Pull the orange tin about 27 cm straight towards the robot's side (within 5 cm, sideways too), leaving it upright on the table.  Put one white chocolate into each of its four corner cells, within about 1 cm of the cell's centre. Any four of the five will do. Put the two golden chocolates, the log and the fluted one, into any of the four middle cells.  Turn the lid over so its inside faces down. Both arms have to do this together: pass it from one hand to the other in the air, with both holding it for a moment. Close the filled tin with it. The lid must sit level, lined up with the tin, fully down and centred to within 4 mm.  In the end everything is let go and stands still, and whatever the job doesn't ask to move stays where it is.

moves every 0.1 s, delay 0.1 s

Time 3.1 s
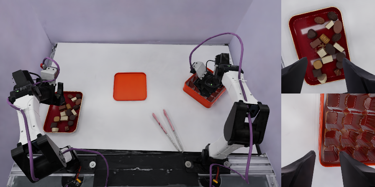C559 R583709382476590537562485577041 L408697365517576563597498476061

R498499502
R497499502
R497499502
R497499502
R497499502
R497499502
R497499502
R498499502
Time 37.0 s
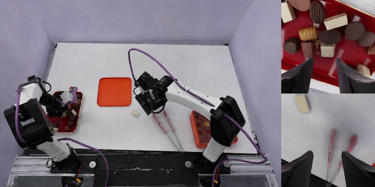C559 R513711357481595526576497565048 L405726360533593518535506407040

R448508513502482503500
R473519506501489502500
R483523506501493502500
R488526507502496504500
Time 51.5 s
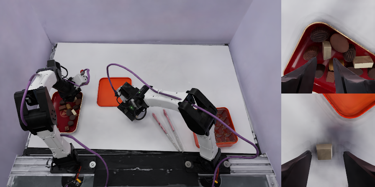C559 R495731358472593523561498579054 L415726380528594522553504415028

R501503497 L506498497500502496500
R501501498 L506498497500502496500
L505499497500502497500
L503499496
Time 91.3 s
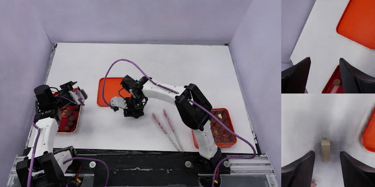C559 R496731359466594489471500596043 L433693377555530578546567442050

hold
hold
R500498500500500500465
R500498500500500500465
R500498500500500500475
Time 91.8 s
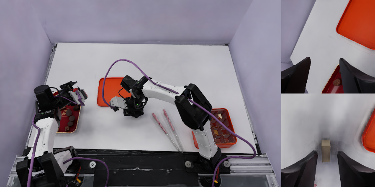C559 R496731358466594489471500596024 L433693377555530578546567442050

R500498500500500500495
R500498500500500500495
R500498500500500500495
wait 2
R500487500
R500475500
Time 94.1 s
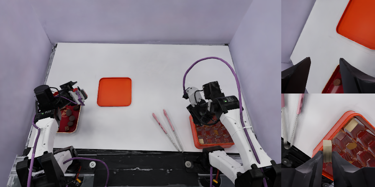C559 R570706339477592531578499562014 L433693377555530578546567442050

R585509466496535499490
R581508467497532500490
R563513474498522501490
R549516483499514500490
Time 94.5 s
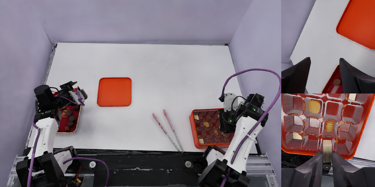C559 R598707330495593536599499517014 L433693377555530578546567442050

R527520494501504499490
R516525501503500497490
R508526503503499497490
R506524503502499497490
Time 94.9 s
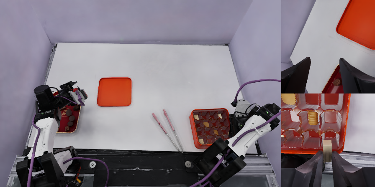C559 R606713327494594533600503509014 L433693377555530578546567442050

R508514504503500496490
R507508503503501497490
R506505502502501497490
R504505501
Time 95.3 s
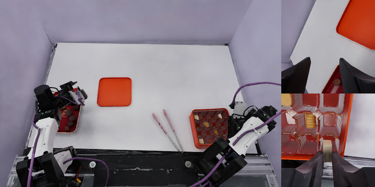C559 R607716327495594534599501511014 L433693377555530578546567442050

R504505500
R503505500
R503505500
R503505500
R503505499
R503505499
R502505499
R502505499
R502505499
R502505499
R502505499
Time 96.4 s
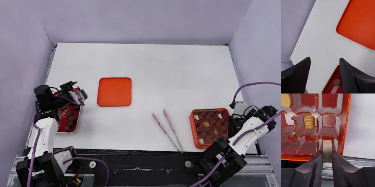C559 R607716328496594535599501511014 L433693377555530578546567442050

R503504499
R503502500
R503501500
R502501500
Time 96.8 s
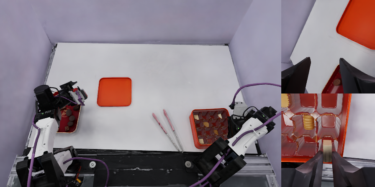C559 R607717327497593535599500510014 L433693377555530578546567442050

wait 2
R499504497500503501490
R498507494500506502490
R497510494500506501490
R498511497500504501490
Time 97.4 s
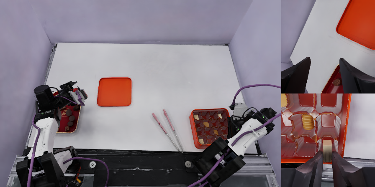C559 R607719326497594535600500508013 L433693377555530578546567442050

R499513500
R501514501
R501515501
R502514501
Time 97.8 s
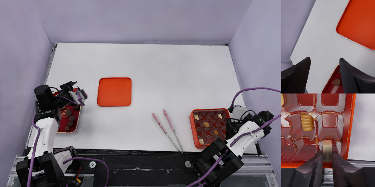C559 R606723326497593536600500507013 L433693377555530578546567442050

R502513501
R502511501
R502508501
R502506501
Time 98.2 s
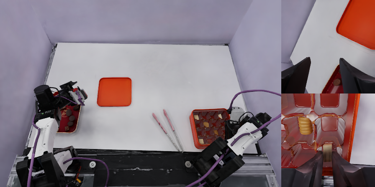C559 R606726326498593536600500507013 L433693377555530578546567442050

R501504500
R501504500
R501503499499502501514
R500503499499502501507
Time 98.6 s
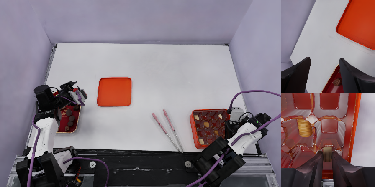C559 R607727326498593537600499507014 L433693377555530578546567442050

R501502499499502501506
R498503497498502502500
R498503496498502502500
R498503496498502502500
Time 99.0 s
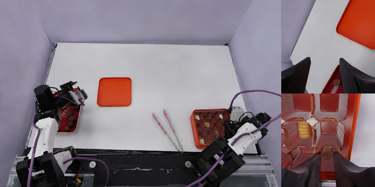C559 R607727327499593538600498507020 L433693377555530578546567442050

R498503496498502502500
R498504496498502502500
R498492496498502502500
R498481497498502502500
R495465498
R494451501500502501500
R484440508504501501540
R471435514507500501540
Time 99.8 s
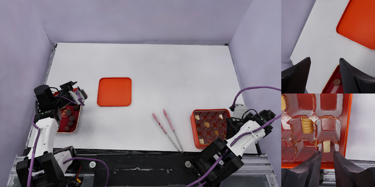C559 R607718327499592538600499505025 L433693377555530578546567442050

R455433521510499503540
R446433525513500505524
R452445521511503506520
R462456516509506506510
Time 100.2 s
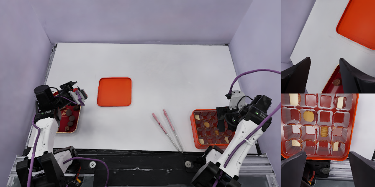C559 R596699335498587550599495513076 L433693377555530578546567442050

R481474507504508504500
R494485502501509503500
R501490500500507501500
R503490500501505499500
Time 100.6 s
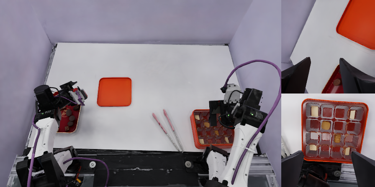C559 R588692337494584554599499511081 L433693377555530578546567442050

R504490501501504498500
R504490502501503498500
R504490502501503498500
R504490502502502498500
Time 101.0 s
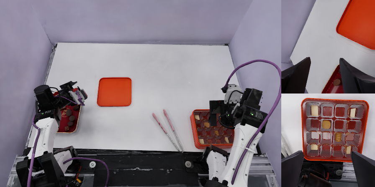C559 R588692337495584554600500509081 L433693377555530578546567442050

R504490502502502498500
R504491502502502498500
R503490502502502498500
R503490502502502498500
R503491502502502498500
R493492507502502498460
R483494512502502498460
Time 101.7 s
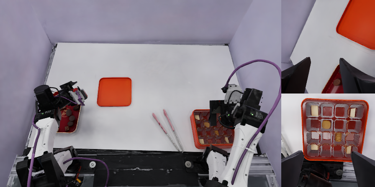C559 R588692337495584553600501508077 L433693377555530578546567442050

R462498524503502498469
R448502534505505499500
R437507543505510500500
R435510549506516501500
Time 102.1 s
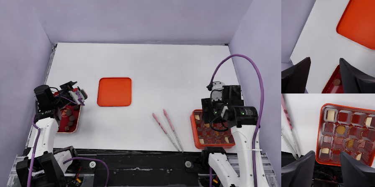C559 R573693340489585552598500520041 L433693377555530578546567442050

R434510555507519501500
R431508558510519502500
R427502560513518503500
R422495563515515505500
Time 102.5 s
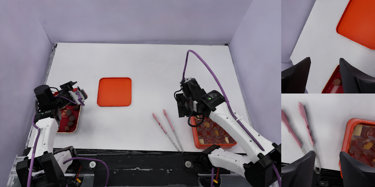C559 R552703350495589545599497516041 L433693377555530578546567442050

R417489565517513507500
R416491563516511508500
R415494559515510507500
R415496556513509506500
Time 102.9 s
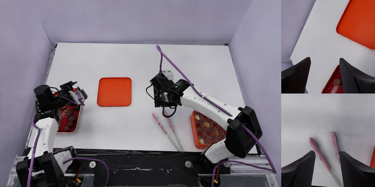C559 R527707365497586550600498510041 L433693377555530578546567442050

R415496555513508506500
R416496553512507505500
R429498545511506504500
R440499538509506503500
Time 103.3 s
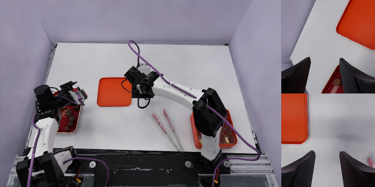C559 R501711379495583555600502506041 L433693377555530578546567442050

R465505523507505501500
R482508514506505500500
R495510507506504499500
R496508506506503500500
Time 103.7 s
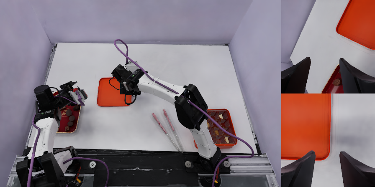C559 R489715385494582557600504504041 L433693377555530578546567442050

R497506505506503500500
R497503505506503500500
R496498506506502500500
R496497505506502500500
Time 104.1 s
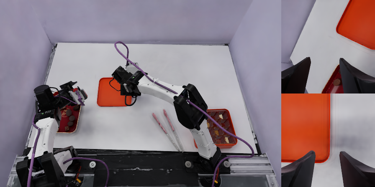C559 R490718386494582557600504504041 L433693377555530578546567442050

R497497505505502499500
R498497504505502499500
R498497504505502499500
R498497504505502499500
R498497504505502499500
R498497504505502499500
R498497504505502499500
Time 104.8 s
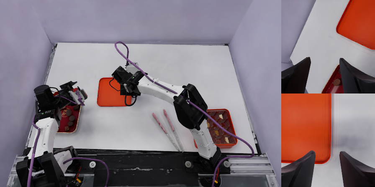C559 R489718386494581558600505504041 L433693377555530578546567442050

R498497503504502499500
R498499502503502499500
hold
hold
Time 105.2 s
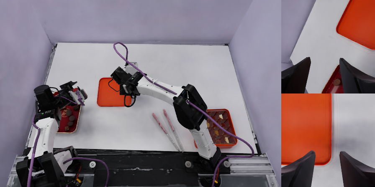C559 R489717386495579561600504503041 L433693377555530578546567442050

hold
hold
hold
R499498501
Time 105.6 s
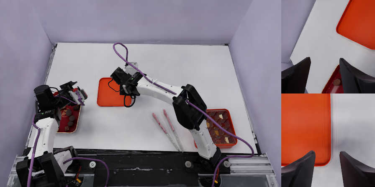C559 R489718387496579561600503502041 L433693377555530578546567442050

R499497501
R499497501
R499496501
R503502502500498498485
R507507503499496495485
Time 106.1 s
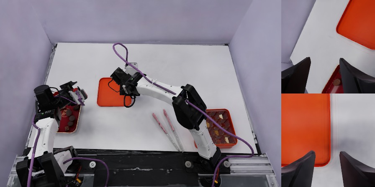C559 R489718387497579561600503502039 L433693377555530578546567442050

R506514503498496494489
R506520503497497493500
R505525502497498494500
R504525503497498494500
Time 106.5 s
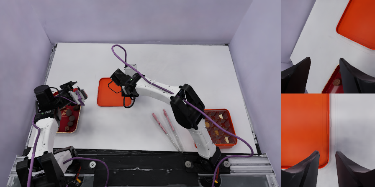C559 R490722386499580559600499504027 L433693377555530578546567442050

R503521504498498496500
R502520504498499496500
R502517504499499497500
R502515504499499498500
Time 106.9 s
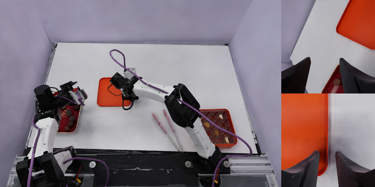C559 R490731386502582557600494504027 L433693377555530578546567442050

R502508505
R503509504499499498500
R503509502498499498500
R504509501498499497500
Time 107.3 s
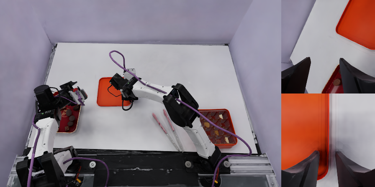C559 R489732387502582558600495504027 L433693377555530578546567442050

R504509501498499497473
R504509501498499497473
R506509500497499497483
R508506499497498497500
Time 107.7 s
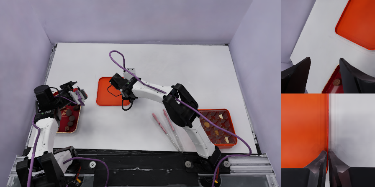C559 R489732388502581558600495504002 L433693377555530578546567442050

R507506499497498497500
R507506498497498497500
R506507497497498497499
R507507498497498497499
R507499498497498497499
R507492498497499497499
R507478498497498497499
R507463498497498497499
R512452502497496497499
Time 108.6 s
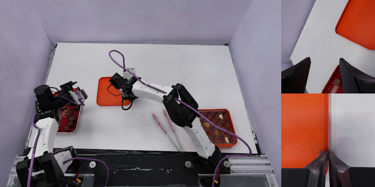C559 R489730387503582558600494504002 L433693377555530578546567442050

R516444504498495498499
R528441510498491499499 L509499500506504502500
R539436517499488501499 L518498500513509505500
R548433525500484504499 L536496499525517510500
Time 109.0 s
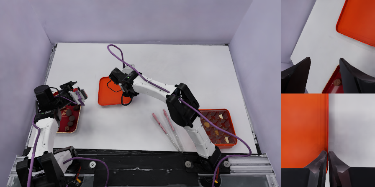C559 R493723388505583555599489509002 L434694377555529578546568443050

R553435528501481505499 L551492499536524515500
R554445525500478504499 L562484501546529519500
R549453523500475503499 L564478503552531521500
R545457523500473504499 L561475507551527519500
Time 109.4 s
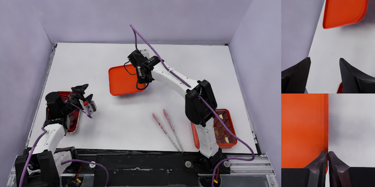C559 R510707398497584555598491519002 L448697376569518570526585453050

R544457522501473504499 L558474508548524517500
R541455520502474505499 L551472510541517512500
R538451518502475505499 L545470511536512509500
R526450514504477506499 L540474517527506505500
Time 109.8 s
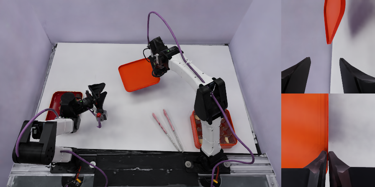C559 R526703406489586550593492536002 L466698377584509554503597478050

R517453510504480506499 L537475525520502503500
R507467501503484505499 L531479527515498501500
R500476495501488504499 L527483527511496500500
R496482494501491505499 L516486520509495500500
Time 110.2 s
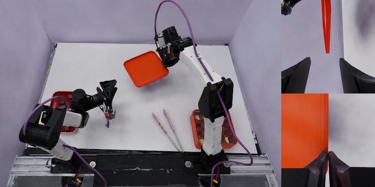C559 R533695411481585550588492547002 L478696381588505548499600492050

R497482496502494505499 L508488515507495500500
R497481498503495505499 L502486510507496500500
R497481499503496505499 L501486508506497499500
R497481499503496505499 L502486507506498499500
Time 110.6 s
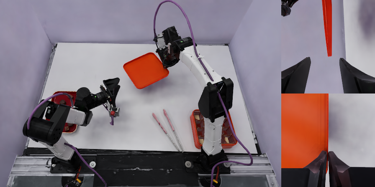C559 R533695410480586548586492550002 L480696384586505550498600493050

R497481499503496505499 L502486507506498499500
R497481499503496505499 L502487507506498499500
R497481499503496505499 L502487507506498499500
R497480499503496505499 L502487507506498499500
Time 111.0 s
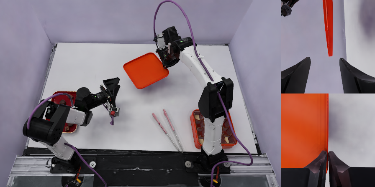C559 R533695410480586548586492550002 L480696384586505550498600494050

R497481499503496505499 L502488507505498500500
R498481499503497505499 L502489507505498500500
R499481500503498505499 L502489507505498500500
R499481500503498505499 L502489507505498500500
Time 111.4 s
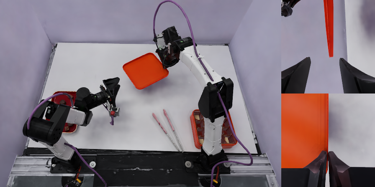C559 R533695410479586547586493551002 L480696384586504550498600494050

R499481500503498504499 L502490507504498500500
R499481500503498504499 L502490507504498500500
R500481500503498504499 L502491506504498500500
R500482500503498504499 L502494504503498500500
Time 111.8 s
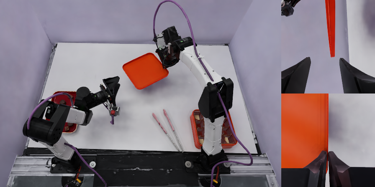C559 R533695409478586547586494551002 L480695385586503551498600496050

R500482500503498504499 L502494504503499500500
R500482500503498504499 L502494503
R500482500503498504499 L502494503
R500482500503498504499 L502494503
R500482500503498504499 L502494503
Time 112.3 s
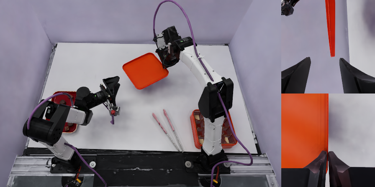C559 R533695409478586547585494552002 L480694385586503551498600496050

R500483500503499504499 L502494503
R500485500503499503499 L502495503
R499488499503499502499 L502496502
R499492500 L501498502
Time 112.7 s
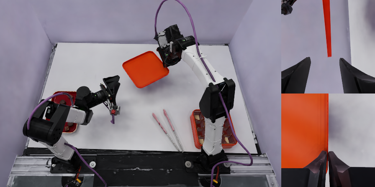C559 R533692410475584548585495552002 L480693386586503551498600498050

R499495500
R499496500
R499496500
R499496500
R499496500
R499496500
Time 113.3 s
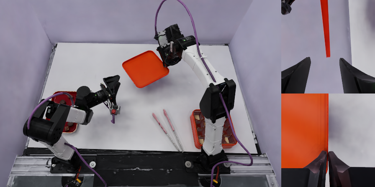C559 R533691409475584548585495553002 L481693386586503551498600498050

R499497500
R499498500
hold
R499502501
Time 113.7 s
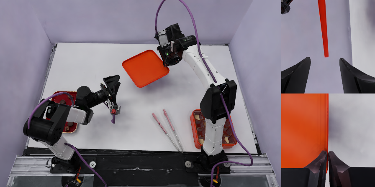C559 R533690409474583549585495553002 L481693386586502552498600498050

R499502501
R499502501
R499502501
R499502501
R499502501 L508500503500500498493
R499502501 L515499506500500496493
R499502501 L523499509500500495494
R499502501 L524497512500499493500
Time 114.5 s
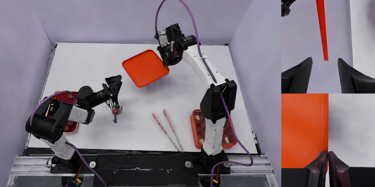C559 R533690409474583549585495553002 L484694387586501550499600499044

R499502501 L521494514500498494500
R499502501 L519493515500497495500
R499502501 L516493514499497497500
L515495514499497497500
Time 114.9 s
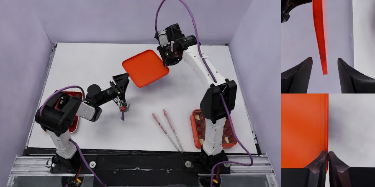C559 R533690409474583549585495553002 L492693391587498550502600501044

R500502500 L509499510498498498500
R500502500 L503505506496498499500
R500502500 L498506503496498499460
R500503499 L498503501496499499460
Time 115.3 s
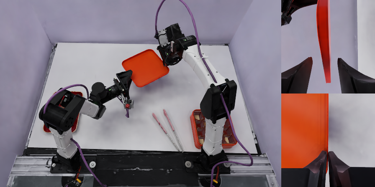C559 R533690410474583550585495553002 L495692393586495551504600503038

R500502499 L498503501496499499470
R500503499 L499501500497500499490
R501503499 L499501500497500499490
R500503499 L499501500497500499490
R500503499
R500503499
R500503499
R501503499
R501503499499500499521
